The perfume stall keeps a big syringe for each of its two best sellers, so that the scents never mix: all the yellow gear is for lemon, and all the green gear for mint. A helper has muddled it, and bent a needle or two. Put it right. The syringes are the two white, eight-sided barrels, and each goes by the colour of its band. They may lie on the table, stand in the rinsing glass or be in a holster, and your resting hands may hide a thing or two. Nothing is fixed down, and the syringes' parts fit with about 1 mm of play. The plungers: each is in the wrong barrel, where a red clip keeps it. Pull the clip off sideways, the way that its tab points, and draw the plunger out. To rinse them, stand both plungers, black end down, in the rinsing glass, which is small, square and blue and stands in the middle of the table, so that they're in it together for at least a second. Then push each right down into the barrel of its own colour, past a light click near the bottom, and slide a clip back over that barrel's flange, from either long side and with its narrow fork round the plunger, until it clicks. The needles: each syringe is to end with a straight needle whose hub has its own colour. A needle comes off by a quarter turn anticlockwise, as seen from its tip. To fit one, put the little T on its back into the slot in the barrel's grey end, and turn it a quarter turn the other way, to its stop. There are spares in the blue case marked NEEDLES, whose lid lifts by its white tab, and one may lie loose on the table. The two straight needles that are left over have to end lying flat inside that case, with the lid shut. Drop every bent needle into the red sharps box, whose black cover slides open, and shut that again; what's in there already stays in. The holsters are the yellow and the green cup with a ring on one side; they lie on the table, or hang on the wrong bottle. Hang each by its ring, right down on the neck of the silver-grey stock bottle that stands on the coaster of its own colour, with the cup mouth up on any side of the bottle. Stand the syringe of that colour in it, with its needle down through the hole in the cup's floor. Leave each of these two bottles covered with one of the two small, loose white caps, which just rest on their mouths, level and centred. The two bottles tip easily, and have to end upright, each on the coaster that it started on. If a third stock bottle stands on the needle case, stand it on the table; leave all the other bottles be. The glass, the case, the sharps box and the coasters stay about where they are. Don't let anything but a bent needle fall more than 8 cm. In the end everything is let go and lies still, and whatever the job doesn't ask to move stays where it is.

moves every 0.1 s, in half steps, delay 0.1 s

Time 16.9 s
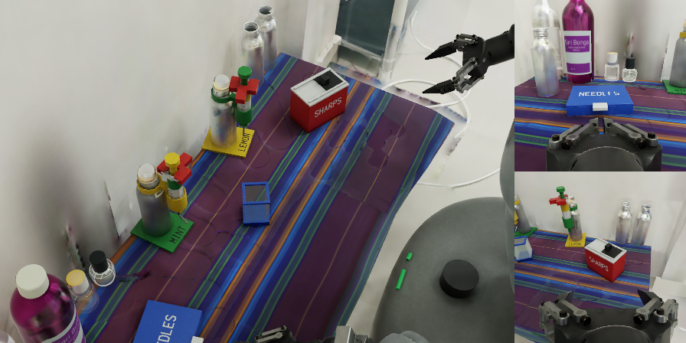C552 R581734489421559516522502598098e704696413 L483769365407530521522500598005e614713290

L468514508e464516505
L466504507e461514500
L470496508
L478474508
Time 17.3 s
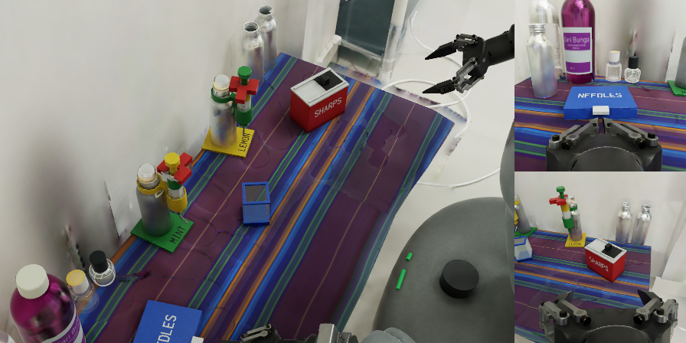C552 R581734489421559516522502598098e704696413 L477770366407531520521499598005e609716291

L483456505
L479434504
L479428504
L470428506
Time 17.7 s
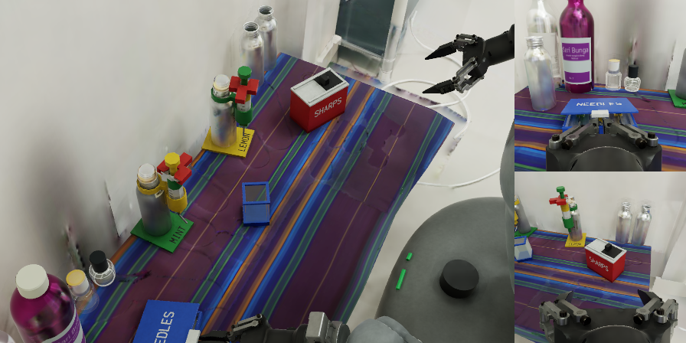C552 R581734489421559516522502598098e704696413 L474762367407532520521500598005e607716290

L463432509
L455438509
L453442509
L445450511
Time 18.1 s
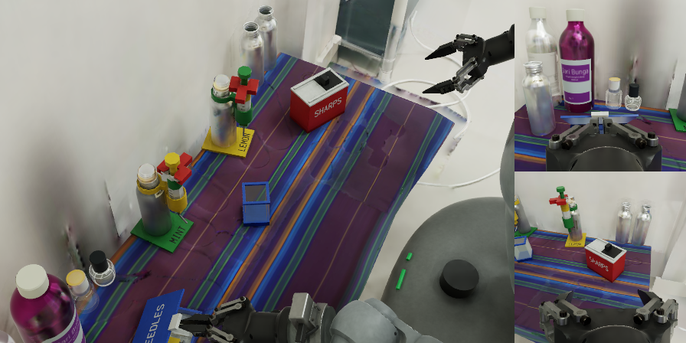C552 R581734489421559516522502598098e704696413 L467751369407532520521500598005e602718291

L440456512
L438468512
L436480512
L443490509
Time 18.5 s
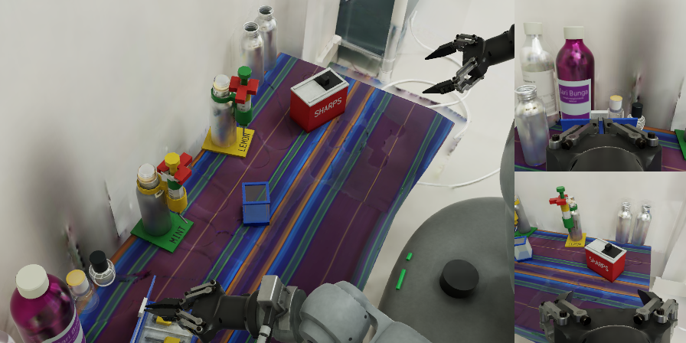C552 R581734489421559516522502598098e704696413 L456744371407531520521499598005e593721294

L449494508
L471500504e482510519
L490500500e498506512
hold
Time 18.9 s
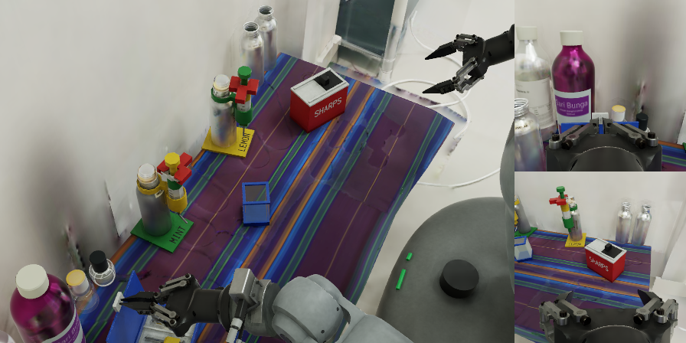C552 R581734489421559516522502598098e704696413 L448742373407531520521499598005e587723298

L513498497
L524494495
L519494496
L515492497
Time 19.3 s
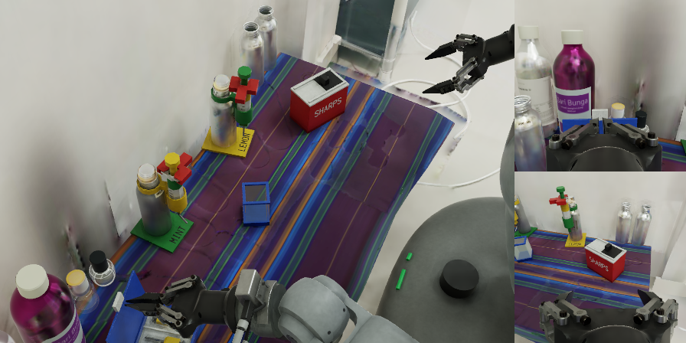C552 R581734489421559516522502598098e704696413 L450742372407531520521499598005e589723297

L515492495
L517492495
L513494497
L511494496
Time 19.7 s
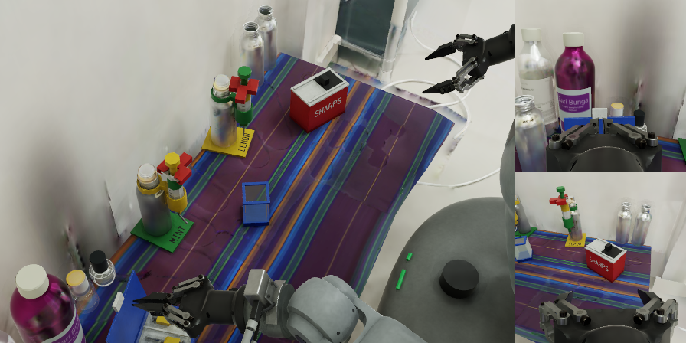C552 R581734489421559516522502598098e704696413 L453741372407531520521499598005e591722296

L511496496
L513496497
L511496496
L507496497
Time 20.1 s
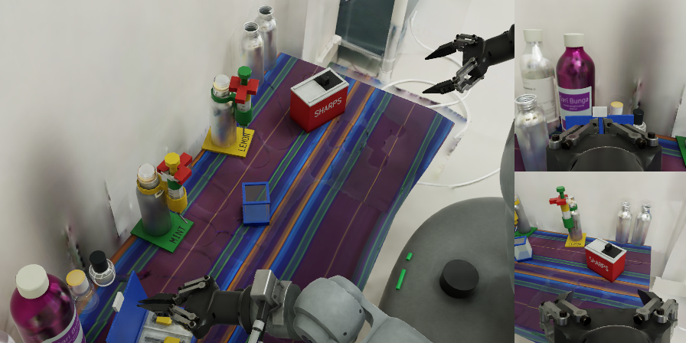C552 R581734489421559516522502598098e704696413 L455740371407531520521499598005e593722295

L502496498
hold
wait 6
R491502504500494500500
R482506509500488500500
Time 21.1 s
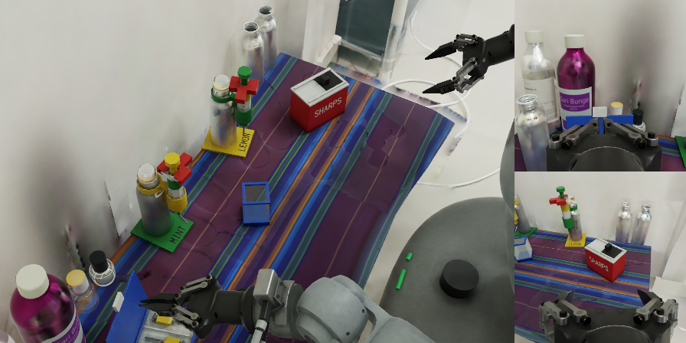C552 R580734489420559516521502598098e704696416 L456740371407531520521499598005e594722295

R462510519502476500500e513498615
R446516524502468500500e510496653
R440522533502462498460
R438522532502460500460
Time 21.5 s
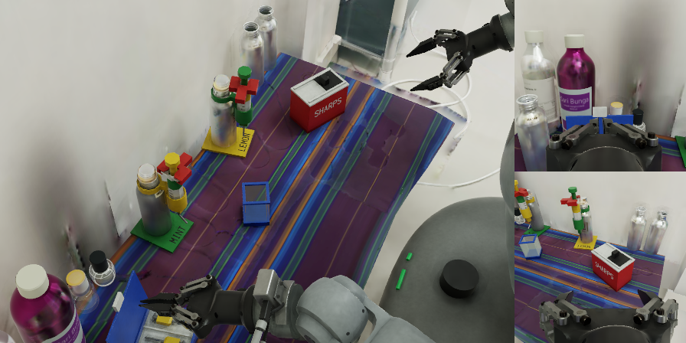C552 R572736493418557502504502600093e705697435 L456740371407531520521499598005e594722295

R462516525502476498460
R463516523500476498462e476480607
R449516522500466500474e459474632
R464516525502476498485
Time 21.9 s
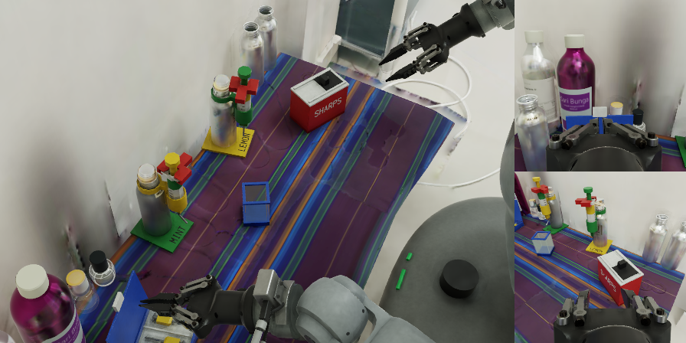C552 R562738497419556485482501598042e699697459 L456740371407531520521499598005e594722295

R465520523501476496500
R453520521500468500500
R464516527502478498500
R473520521501482496500
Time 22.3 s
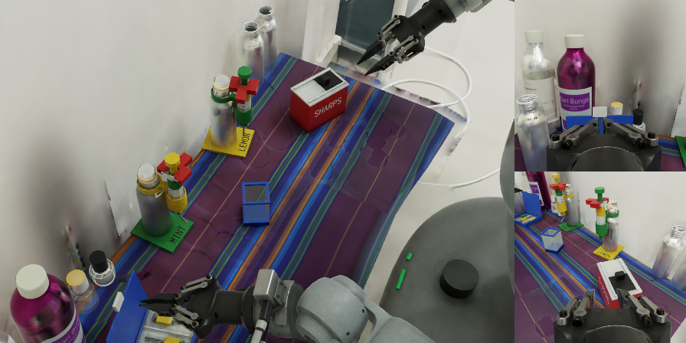C552 R553740502423556470464500593033e689694479 L456740371407531520521499598005e594722295

R469514514500478498500
R469514520500480498500
R478516516500484498500
R483514513500486498500
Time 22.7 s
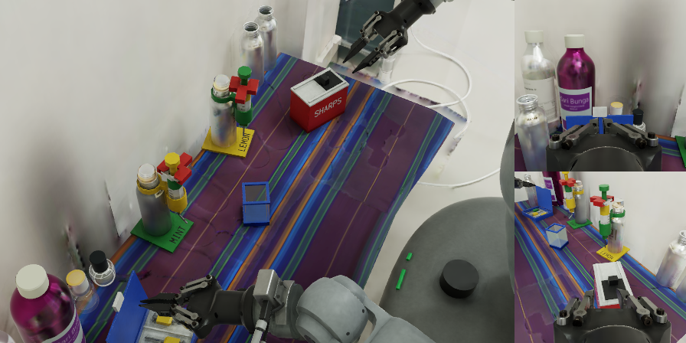C552 R547742505428557460451500587033e679692489 L456740371407531520521499598005e594722295

R485512511500490498500
R488510510500492500500
R491508506500494500500
R491508506500494498500
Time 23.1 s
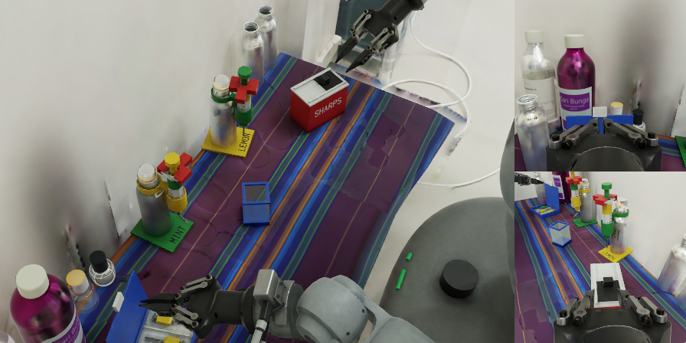C552 R544744507431557455445499584033e672692494 L456740371407531520521499598005e594722295

R491506502500494500500
R491506504500494500500
R493508505500494500500e482488517
R495504503e491486514
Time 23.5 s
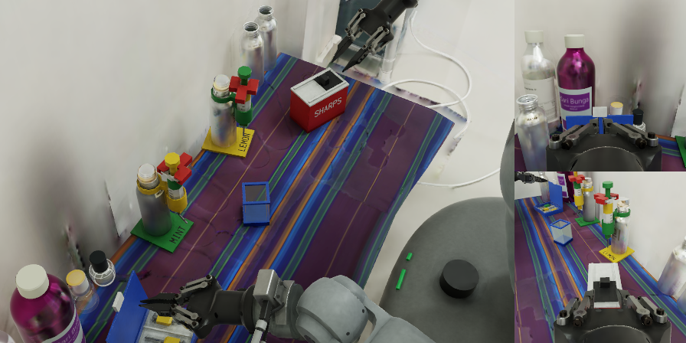C552 R542744508433557452441499581033e668692495 L456740371407531520521499598005e594722295

R502506502
hold
hold
hold
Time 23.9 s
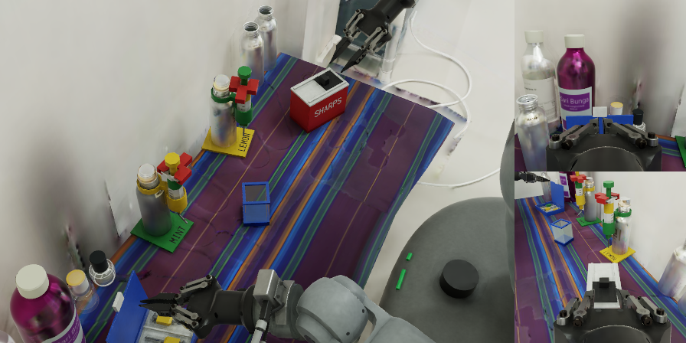C552 R542745508433557452441499580033e667691497 L456740371407531520521499598005e594722295

R496504497
R491506494
R482512486
R476518479
R475522474
